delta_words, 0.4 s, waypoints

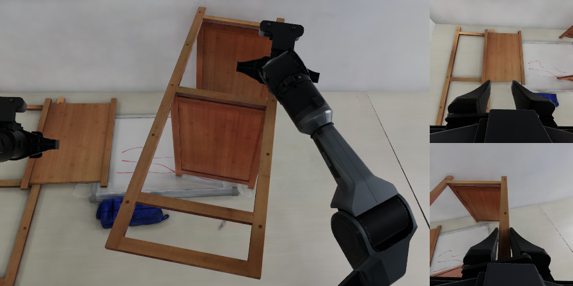R 174 501 581, 16 64 75, 98 -4 -18, 21. L -361 646 454, -3 83 56, 100 0 5, 42. Camera 860, 6 80 60, 100 -8 0

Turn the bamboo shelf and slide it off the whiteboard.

R right 56 up 22 near 16 tipaway 4 cw 8 tipleft 2 close 21 L tipaway 0 open 1
